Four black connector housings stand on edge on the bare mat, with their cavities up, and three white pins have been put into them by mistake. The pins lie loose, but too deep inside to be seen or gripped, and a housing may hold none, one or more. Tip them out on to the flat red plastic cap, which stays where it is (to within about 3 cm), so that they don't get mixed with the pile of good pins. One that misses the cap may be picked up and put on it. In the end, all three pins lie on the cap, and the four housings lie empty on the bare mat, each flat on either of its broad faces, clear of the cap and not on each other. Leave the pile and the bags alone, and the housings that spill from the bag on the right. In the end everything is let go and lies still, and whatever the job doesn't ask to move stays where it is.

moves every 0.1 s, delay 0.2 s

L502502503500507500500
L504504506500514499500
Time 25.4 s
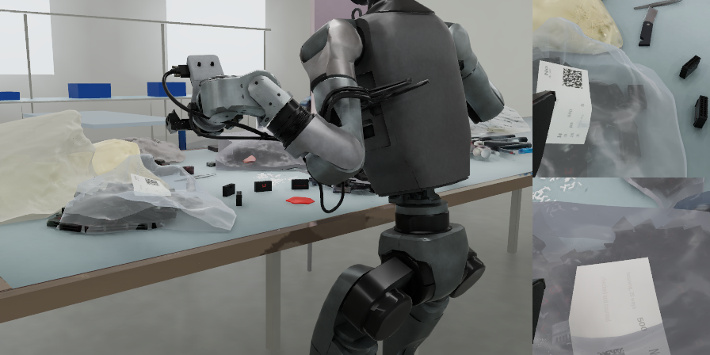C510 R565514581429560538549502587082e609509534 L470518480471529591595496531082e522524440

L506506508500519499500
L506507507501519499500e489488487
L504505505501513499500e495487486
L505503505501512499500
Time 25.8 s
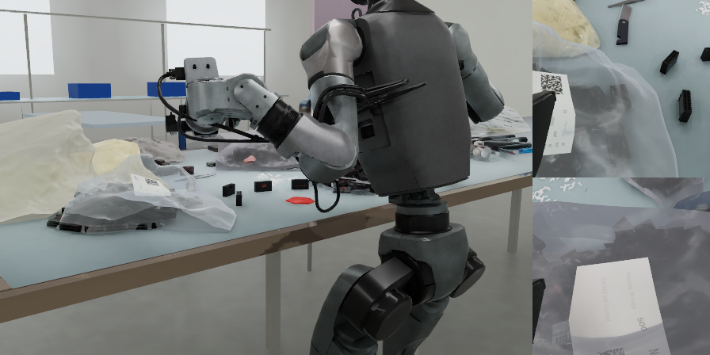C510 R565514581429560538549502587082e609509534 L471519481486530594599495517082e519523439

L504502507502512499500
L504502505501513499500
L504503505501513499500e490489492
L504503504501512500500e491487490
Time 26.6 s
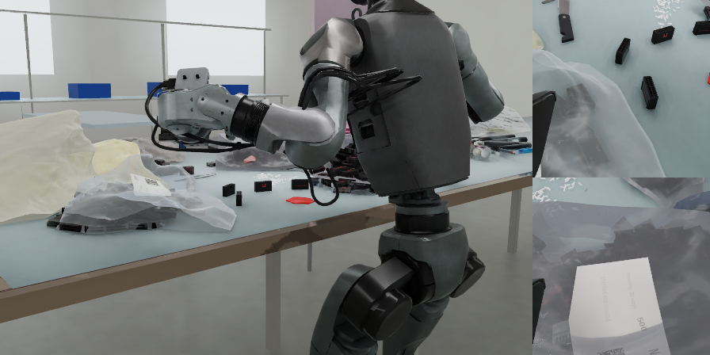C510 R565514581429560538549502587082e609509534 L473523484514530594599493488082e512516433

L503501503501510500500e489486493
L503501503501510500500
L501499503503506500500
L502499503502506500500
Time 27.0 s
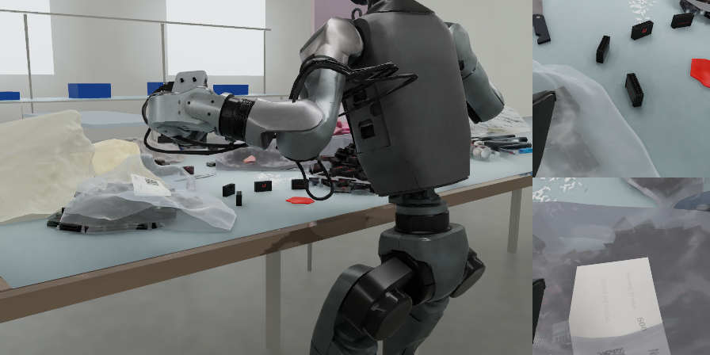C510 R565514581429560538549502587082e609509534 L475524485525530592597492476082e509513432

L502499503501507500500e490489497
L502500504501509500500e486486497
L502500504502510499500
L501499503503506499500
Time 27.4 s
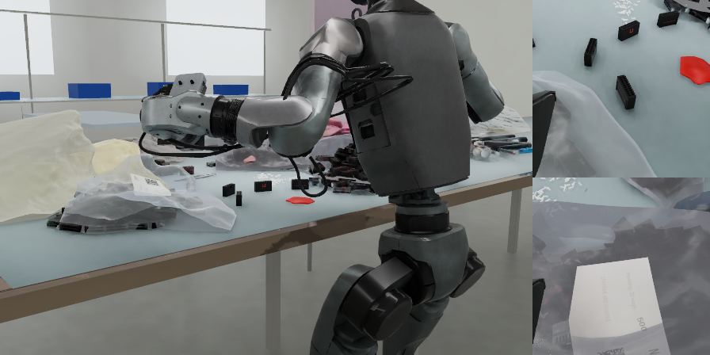C510 R565514581429560538549502587082e609509534 L476525486534530589594492467082e505512432

L500498501502503500500
L500497500e498494498
L499497500e498494498
L498496501
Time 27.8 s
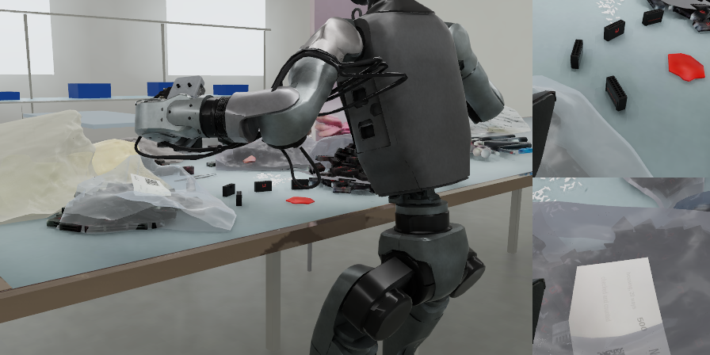C510 R565514581429560538549502587082e609509534 L476526487540529587591491461082e502509432

L498496501
L498496501
L498496500
L498496500
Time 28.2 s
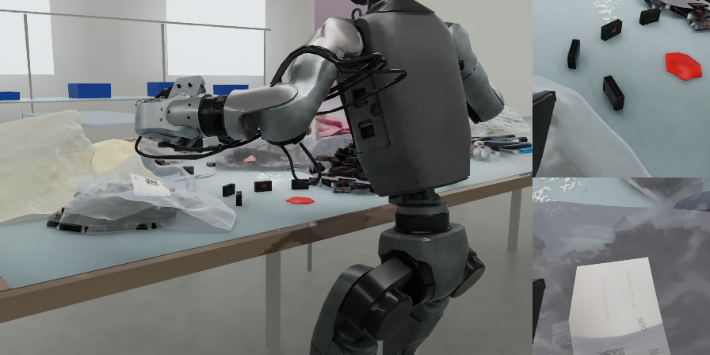C510 R565514581429560538549502587082e609509534 L477526487541529587591491460082e502508431

L498496500
L498496500
L498496500
L498497500
L498498500
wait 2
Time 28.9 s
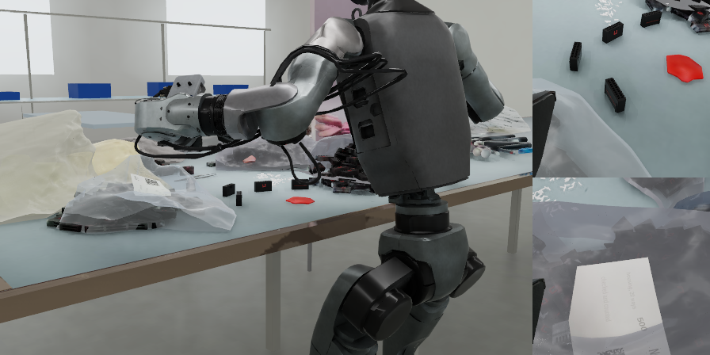C510 R565514581429560538549502587082e609509534 L476525487541528587591492460082e502508431

hold
hold
L501503505494495502466
L502507509487491504466
L505510512485492504478
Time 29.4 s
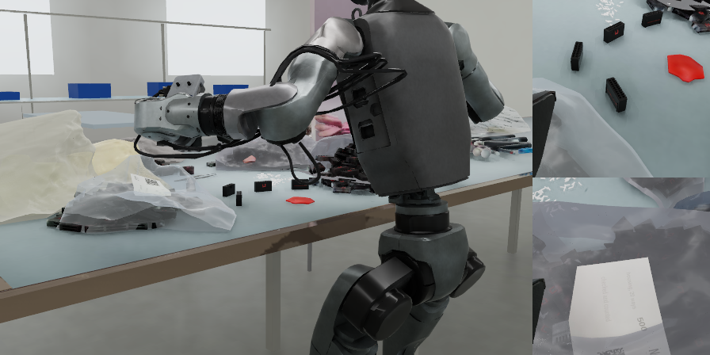C510 R565514581429560538549502587082e609509534 L476525487540528587591492460082e502508431

L504511513488494504495e501486493
L504512513490494503500e499489496
L506513513491495502500
L506510512493496501500
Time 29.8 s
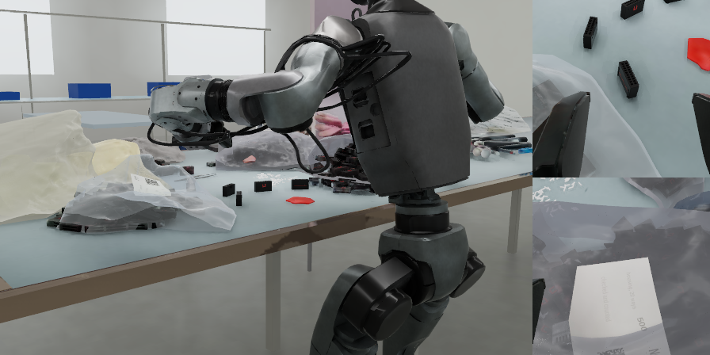C510 R565514581429560538549502587082e609509534 L477527490530542586595491471049e504504428

L505511511493496501500
L505512510493496501500
L506513511493496501500
L506514511493496502500
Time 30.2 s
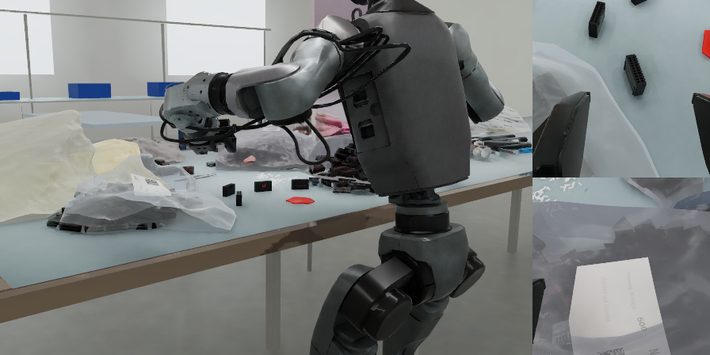C510 R565514581429560538549502587082e609509534 L478531495524551583597491478048e503501428

L506514511492496502500
L506513511492496502500
L506513511492496501500
L507513511493496501500
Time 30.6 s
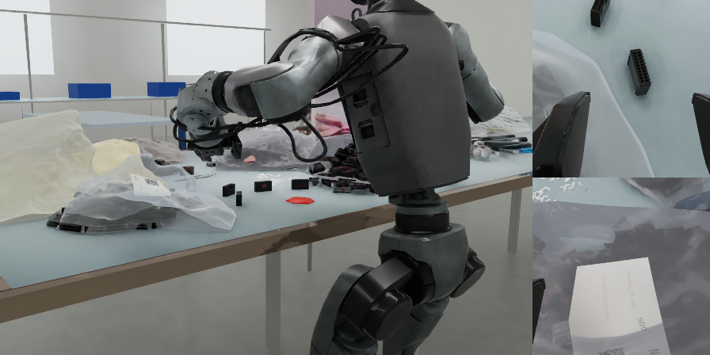C510 R565514581429560538549502587082e609509534 L479535498519557580598492482048e502501428

L507514511493496501500
L507514510493496501500
L507514510493496500500
L507513508493496500500
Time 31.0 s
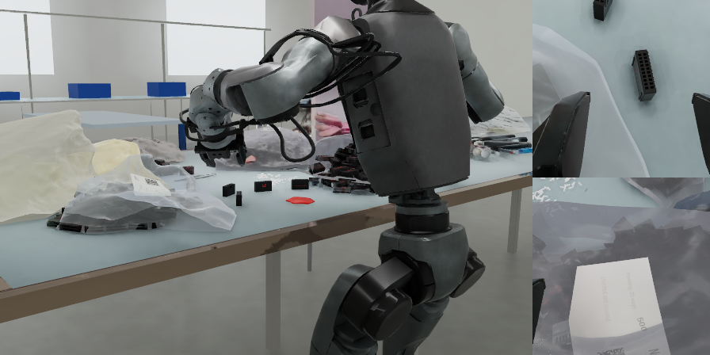C510 R565514581429560538549502587082e609509534 L481539503513564575599494488048e498501431

L506511506494497500500
L506510505494497500500
L505510505494498500500
L505510505494498500500
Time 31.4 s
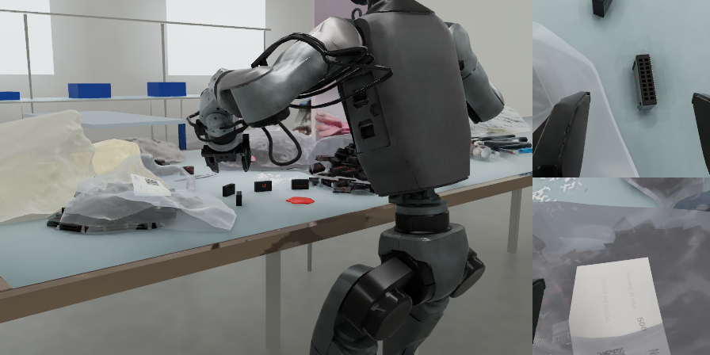C510 R565514581429560538549502587082e609509534 L482542507509569572600494493048e495502434

L505510503494498501500
L505509503495498501500
L505508503495498500500
L504506503496498500500
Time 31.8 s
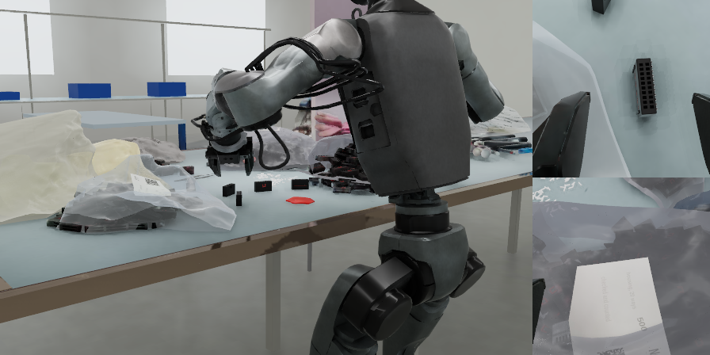C510 R565514581429560538549502587082e609509534 L483544509506573568600495497048e492504437

L504506502496498500500
L504506502496498500500
L504506503497499500500
L504506503497499500500
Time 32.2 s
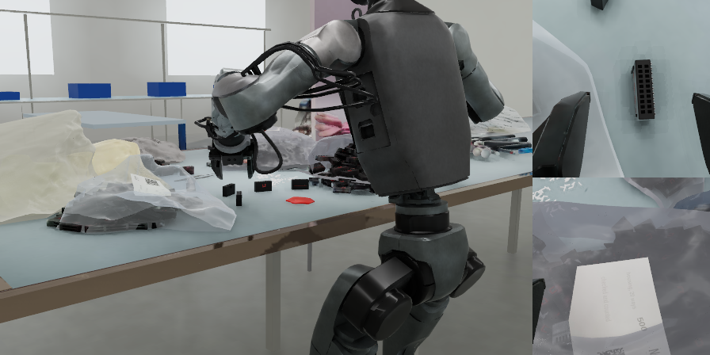C510 R565514581429560538549502587082e609509534 L484545510503576565600496500048e491505439

L503506503496499501500
L503506503495498501500
L503507502494497501500
L504507501494497501500
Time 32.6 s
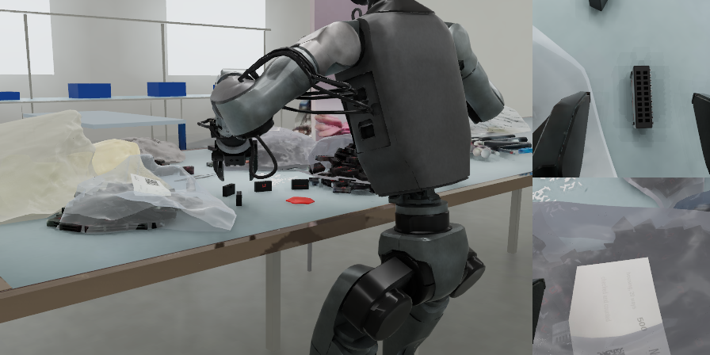C510 R565514581429560538549502587082e609509534 L484547512501578562600497501048e490507442

L503507501494498501500
L503506501495498500500
L502505500497499500500
L502503499
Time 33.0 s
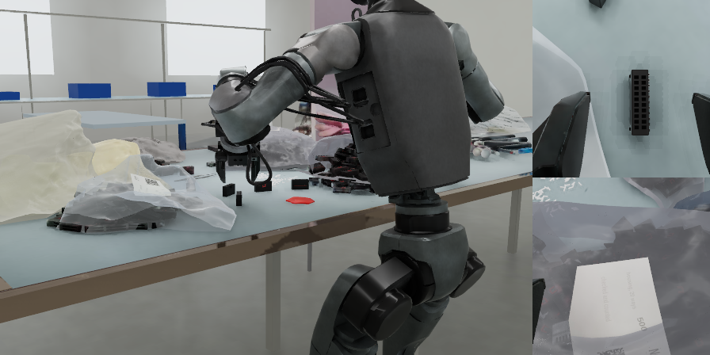C510 R565514581429560538549502587082e609509534 L485548513498581558600499505048e488510446

L501502500
hold
hold
hold
hold
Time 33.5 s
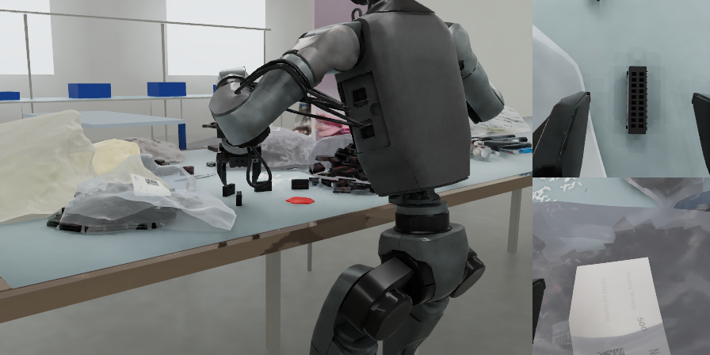C510 R565514581429560538549502587082e609509534 L485549513498583556600499506048e488511447

hold
hold
hold
hold
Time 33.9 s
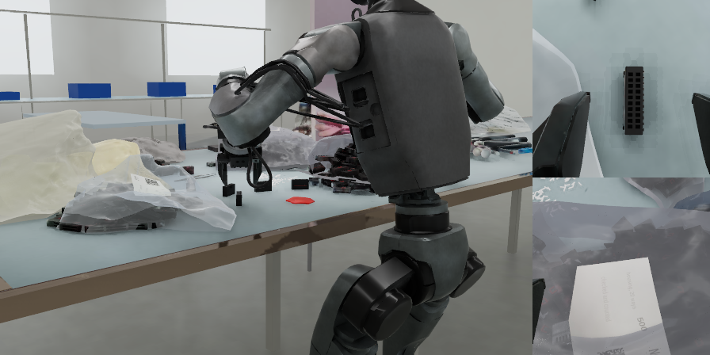C510 R565514581429560538549502587082e609509534 L486549513498583556600498506048e488511447

hold
L499505500500500500495
L499512500500499500495
L499516501500499500491
L500514500500499500491
L500511500500500500491
L500509500500500499491
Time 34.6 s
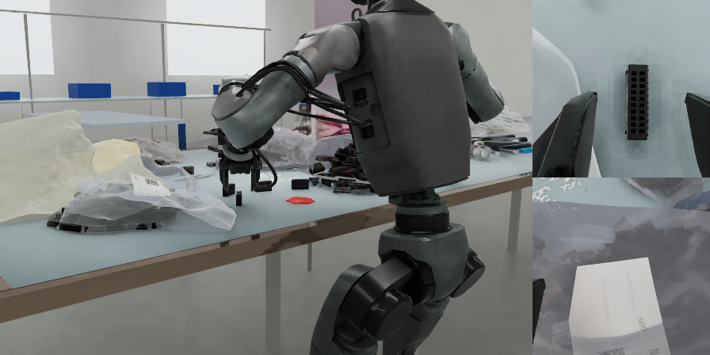C510 R565514581429560538549502587082e609509534 L485552513497583556600499506042e489512447

L500506500500500499491
L500503499500500499491
L501501499500500499491
L500501499500500500491
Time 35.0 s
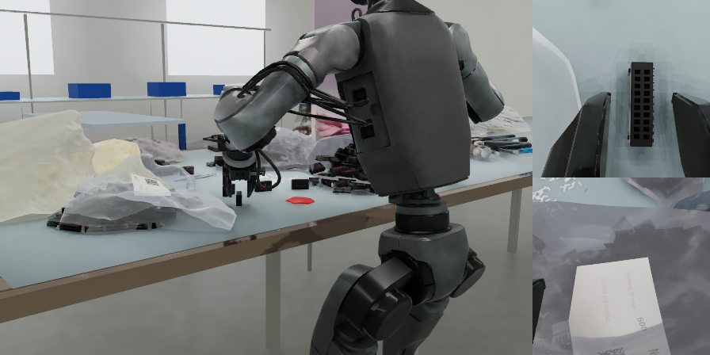C510 R565514581429560538549502587082e609509534 L485555513497583556600499506027e490512447

L500501499499500500491
L500501499499500500491
L501501499500500499492
L501501499500499499494
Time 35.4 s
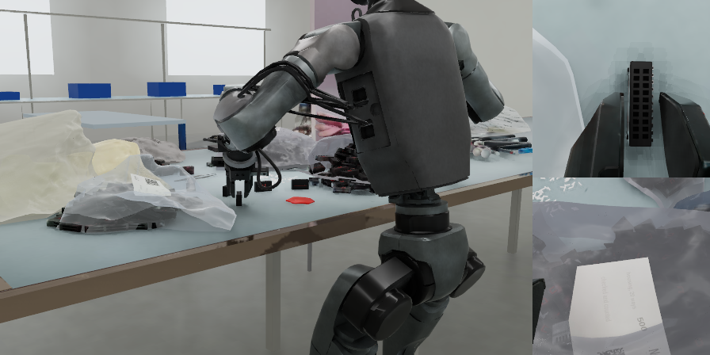C510 R565514581429560538549502587082e609509534 L485555513497583556600499506015e490512447

L501501500500499499495
L501501500500500499495
L500501499500500499495
L501501499500500499506
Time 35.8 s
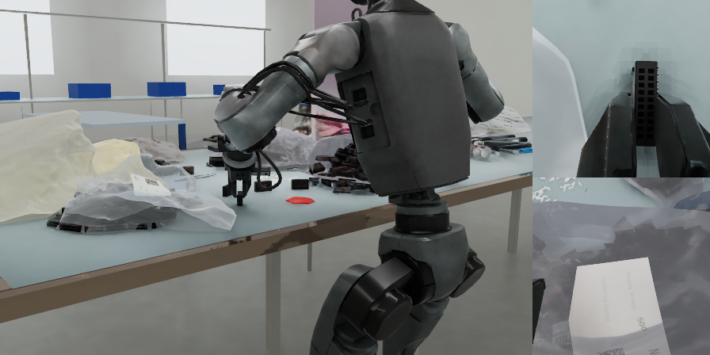C510 R565514581429560538549502587082e609509534 L485555513497583556600499506010e490513447

L503497499
L505493500
L511491501500500493500
L515491503501500486500
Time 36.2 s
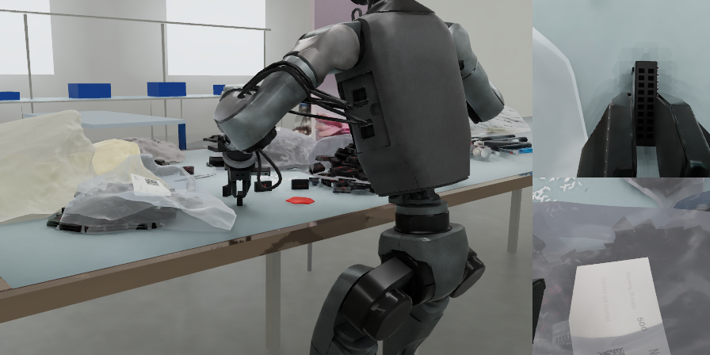C510 R565514581429560538549502587082e609509534 L485555513497583556600499506010e490513447

L514493502501499485500
L514496502501499483500
L515497502501499483500
L514497502501499483500
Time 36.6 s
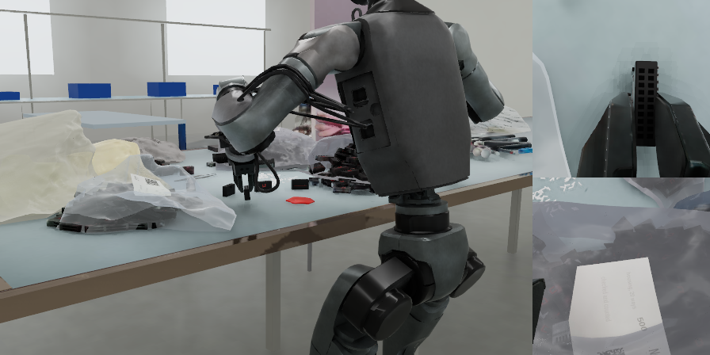C510 R565514581429560538549502587082e609509534 L489552514505582557599489507010e490513448

L514497502501499484500
L513498503501500486500
L512498503502500487500e498497499
L511499502502500488500e498497499
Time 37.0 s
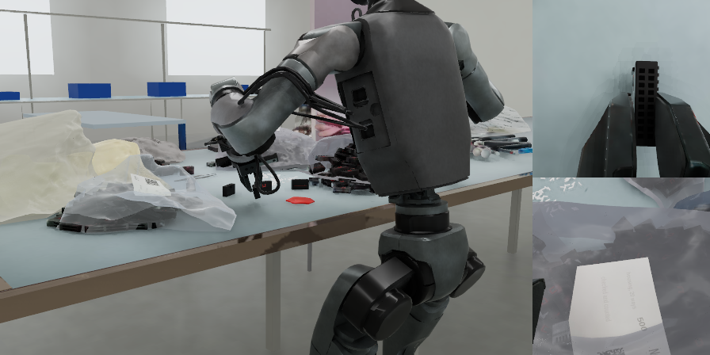C510 R565514581429560538549502587082e609509534 L493552514519580557596472508010e490514449

L509499501501500490500
L509500502501500490500
L509500502501500490500
L509500502501499490500
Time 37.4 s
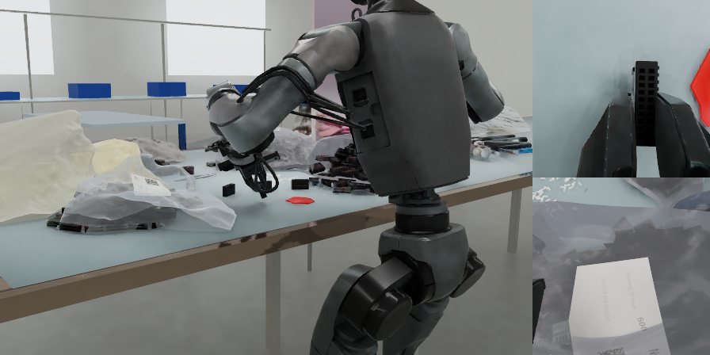C510 R565514581429560538549502587082e609509534 L496552515529576558591460508010e489514449

L508499502501499490500
L509499502501500490500
L508499502501500491500
L507500502502500490500
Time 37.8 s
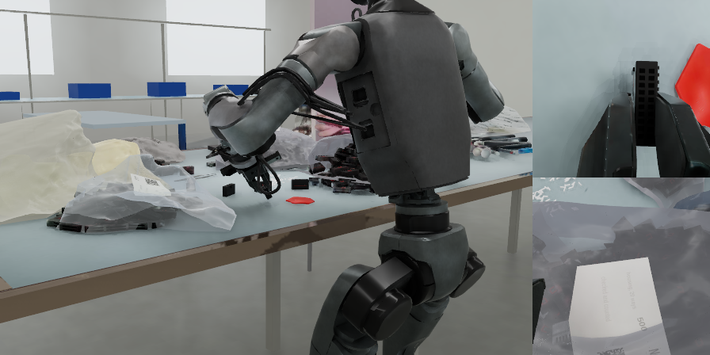C510 R565514581429560538549502587082e609509534 L498552516535573559587451509010e490514449

L507500502502500489500
L506501502501499489500
L505502501501499489500
L505501501501499490500
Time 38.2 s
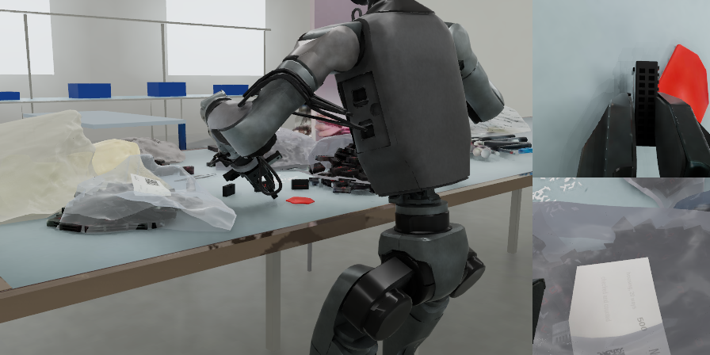C510 R565514581429560538549502587082e609509534 L501552516543567560581441508010e490515450

L503502501501500492500
L503503501501500493500
L502502501501500496500
hold
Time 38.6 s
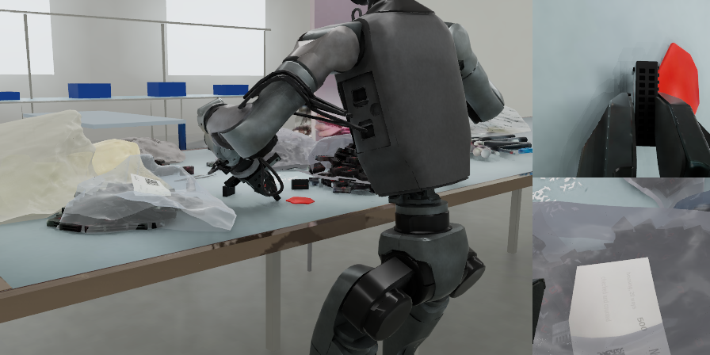C510 R565514581429560538549502587082e609509534 L502553516549563560574434508010e490516450

hold
hold
hold
L501493500501505502540
L501488500500510505540
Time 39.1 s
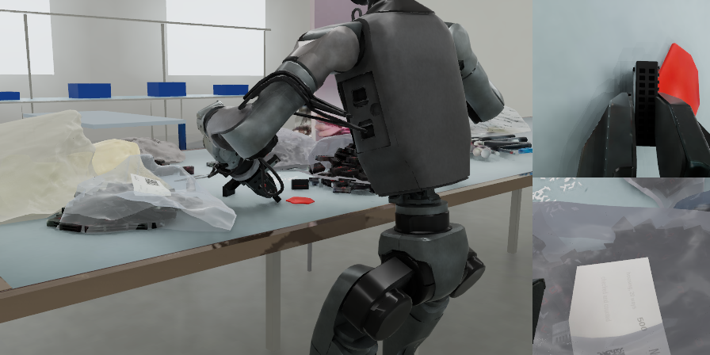C510 R565514581429560538549502587082e609509534 L502554516550562561573432508010e490516451

L501485499500512507532
L502492498499515509513
L502499497500517510500
L500504497499519512500
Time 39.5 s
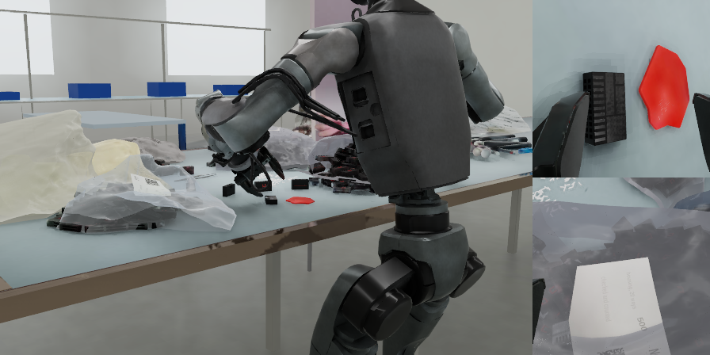C510 R565514581429560538549502587082e609509534 L502550517553564556577436499051e487513453

L500506497499519513500
L500505498499520513500
L500506497499520513500
L498506497500520513500
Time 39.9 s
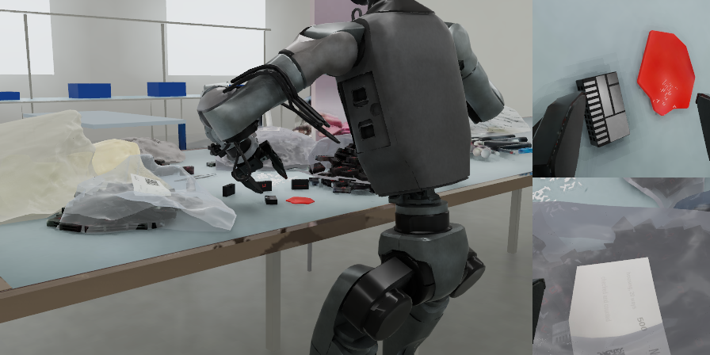C510 R565514581429560538549502587082e609509534 L502550517555571544583447481052e483510457

L498506497500519513500
L498505498500519513500
L498504499500519513500
L497504499500520514500
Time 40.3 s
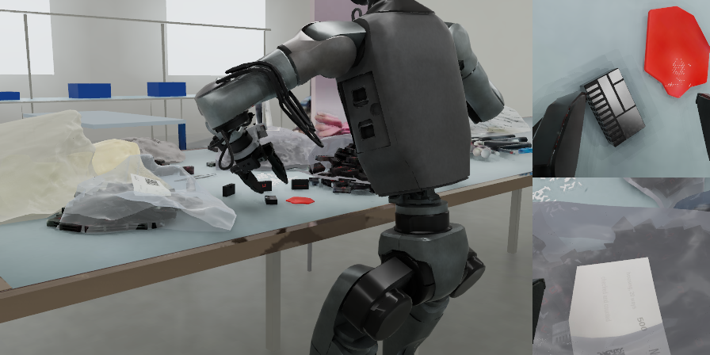C510 R565514581429560538549502587082e609509534 L502551516554578531582459461052e480506462

L497505498500520514500
L497505498500519514500
L497505499500519513500
L497504499500519513500
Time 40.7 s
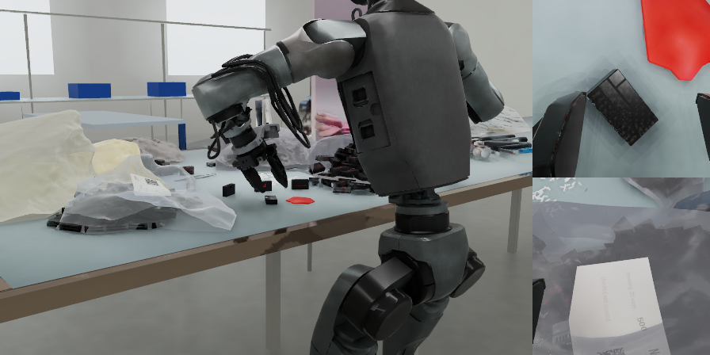C510 R565514581429560538549502587082e609509534 L502552516549585521577470443052e478504466

L497504500501520513500
L497503500501520514500
L497503500501520514500
L497503500501520514500
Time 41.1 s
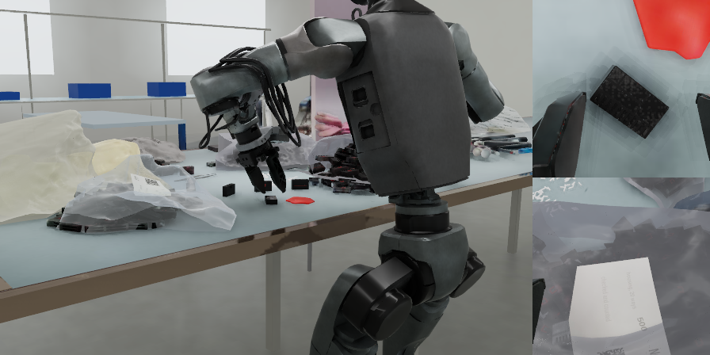C510 R565514581429560538549502587082e609509534 L502554515538592509563481425052e477501471

L497503500501519513500
L497503501501520513500
L497504501501520514500
L497505502501519513500
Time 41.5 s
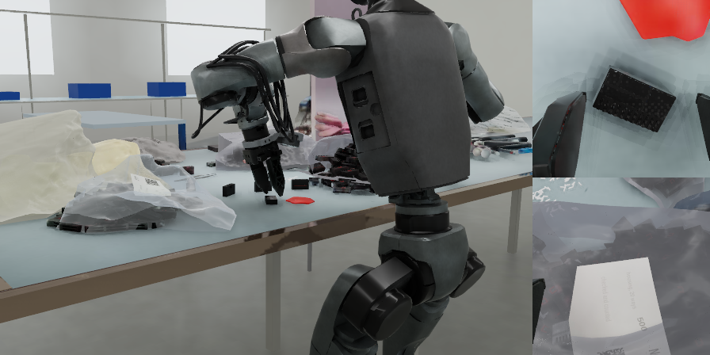C510 R565514581429560538549502587082e609509534 L501555515527596503548489413052e477499474

L497506501501517512500
L496504502502513510500
L496503502502513509500
L496503503502513509500
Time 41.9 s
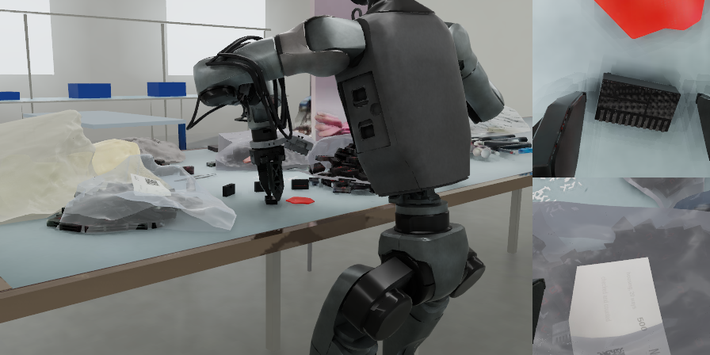C510 R565514581429560538549502587082e609509534 L501557515513599498526495404052e477497479

L497503504502514509500e502502507
L497502504502509507500e502503504
L497500505502504504500
L498500503
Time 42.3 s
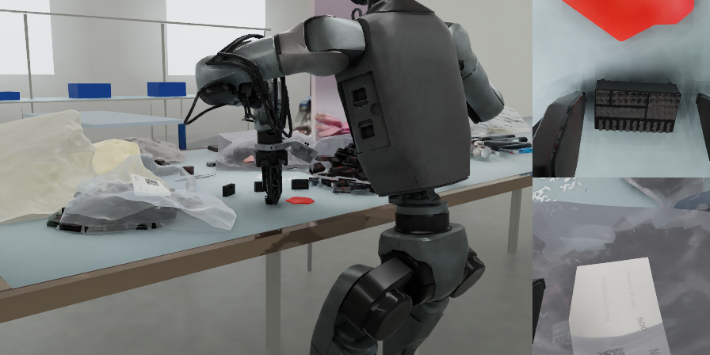C510 R565514581429560538549502587082e609509534 L501558514504600497512497401052e477497481

L498500503
L498499503
L498499503
L498500503
L498500503
L498499503
L498499503
L498500503
L498500503
L498499503
L498499503501500501492
L498500503501500501492
L498500503502500501484
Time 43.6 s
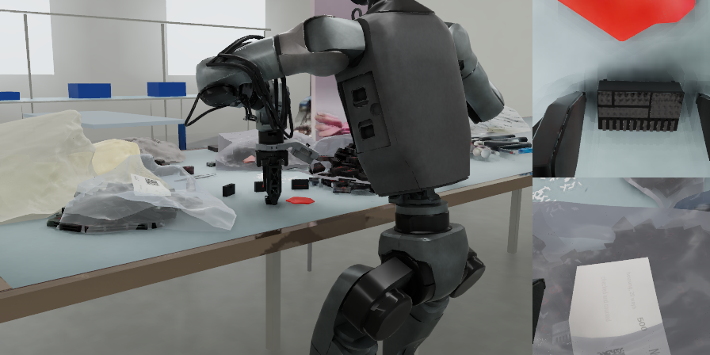C510 R565514581429560538549502587082e609509534 L500558515502600498510497401051e477498481

L498499503502500501484
L498499502501500501484
L498499502501500501484
L498499502501500501492
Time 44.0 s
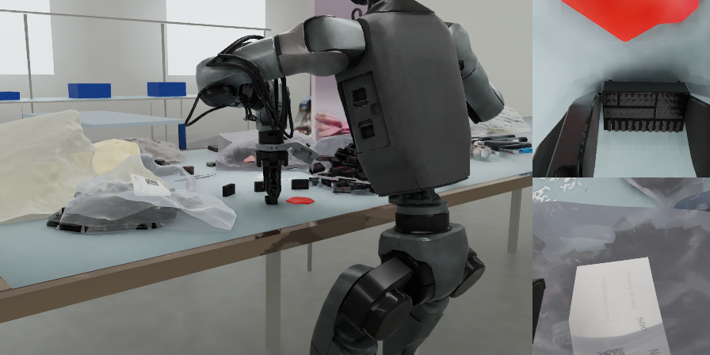C510 R565514581429560538549502587082e609509534 L500558515502600498510498400038e477498481

L498499502501500501492
L501496503501499501492
L503493503
L508492505501496500490
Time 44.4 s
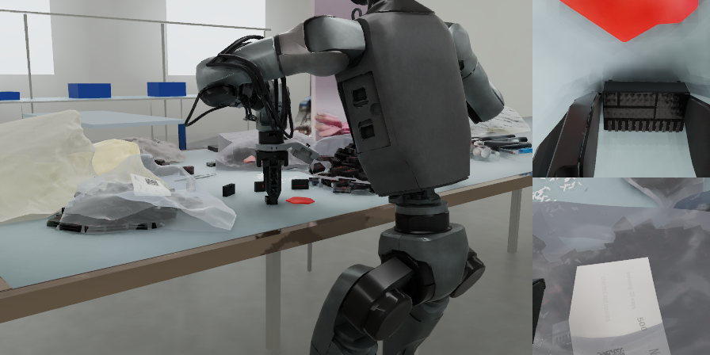C510 R565514581429560538549502587082e609509534 L500558515502600498510498400038e477498482

L512492507502494498490
L515493508503493496490
L514494507502493496490
L513494507502494496490
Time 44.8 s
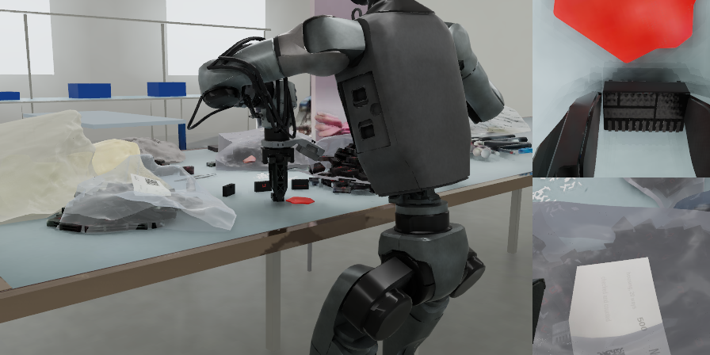C510 R565514581429560538549502587082e609509534 L504557515503600498513498401038e478499484

L511494507502495497490
L510495506502495497490
L508496506502496498490
L507496506503496497490
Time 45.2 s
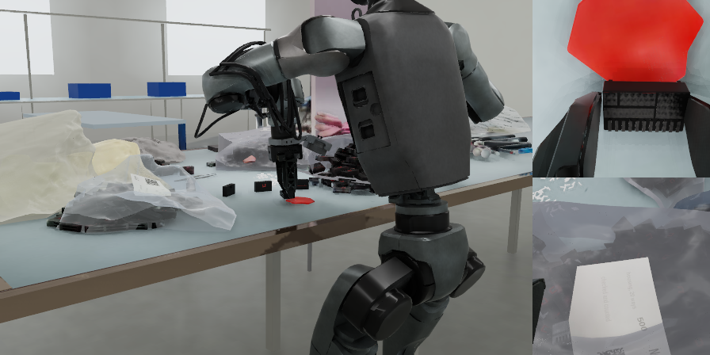C510 R565514581429560538549502587082e609509534 L508555516508600499519497402037e480501485

L507496506503496496490
L507496506504496494490
L507496506504496494490
L506496506504497495490
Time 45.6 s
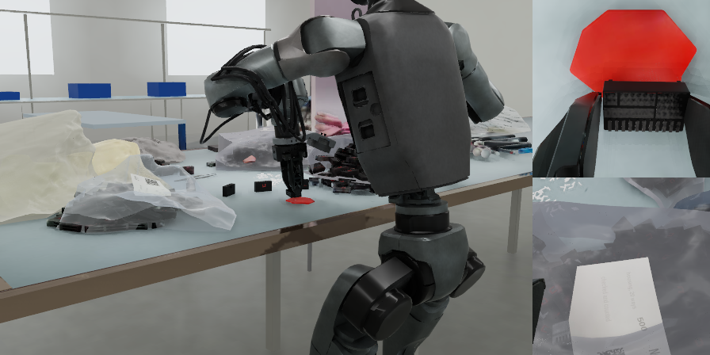C510 R565514581429560538549502587082e609509534 L512555517512599500523497403037e481503486

L506496507503498496490
L505496506503498497490
L505497506503498496490
L503497505503498498490
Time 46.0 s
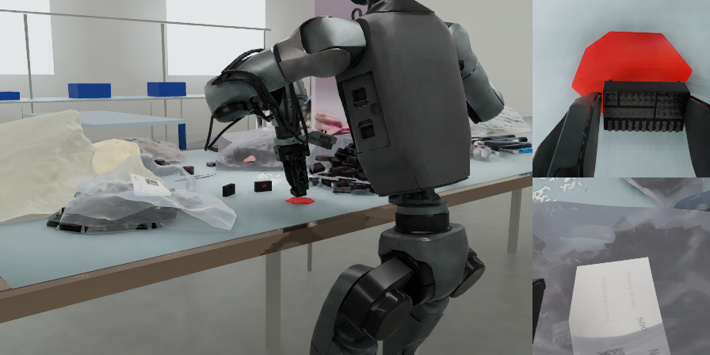C510 R565514581429560538549502587082e609509534 L514555517519598502527497404037e481505484

L503497506503497495490
L504496506504495492490
L505496506505493489490
L503495507506494492490
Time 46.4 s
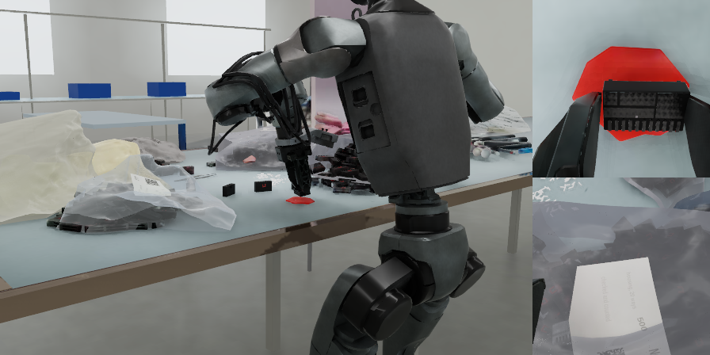C510 R565514581429560538549502587082e609509534 L516554518524597504529497404037e481506483

L500494508507496488490
L499494507509498483490
L498494506511498479490
L499491509513498478490
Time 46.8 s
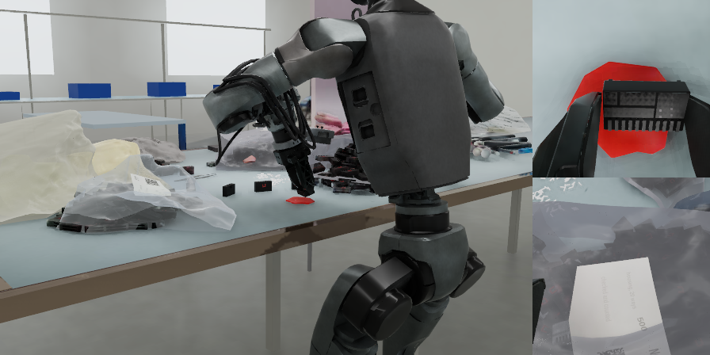C510 R565514581429560538549502587082e609509534 L518554518535593509534496406037e481509478

L499490510513498478490
L499490510513498478490
L499491508512498478490
L498492507512497478490
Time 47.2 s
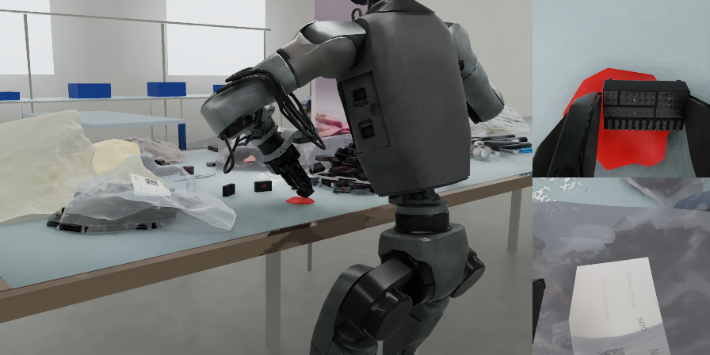C510 R565514581429560538549502587082e609509534 L518554518560578520537496407037e482511465

L499492506512497478490e513515491
L500492506512497477490e515518495
L498493505509498485490
L495495504505499494490
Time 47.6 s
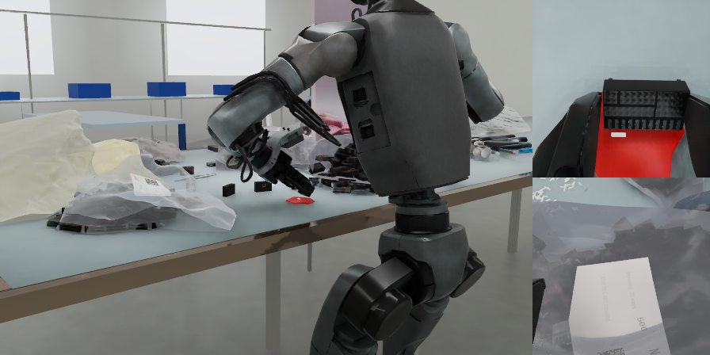C510 R565514581429560538549502587082e609509534 L519553519577556530539496408037e485514460

L497497502
L499498502
L499497502
L499497502
